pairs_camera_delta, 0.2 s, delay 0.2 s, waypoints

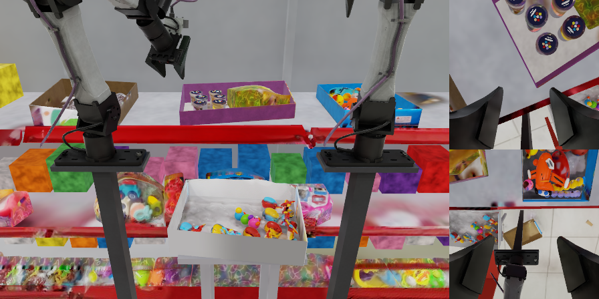R 375 -371 891, 1 57 82, 100 0 -2, 87. L -157 -234 1016, 29 37 88, 91 18 -37, 63. Camera 763, 0 -90 -44

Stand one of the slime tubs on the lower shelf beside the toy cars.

L: position x=+32 y=+0 z=+18 rotation rx=+6.7 ry=+4.1 rz=-1.8 grip=-1
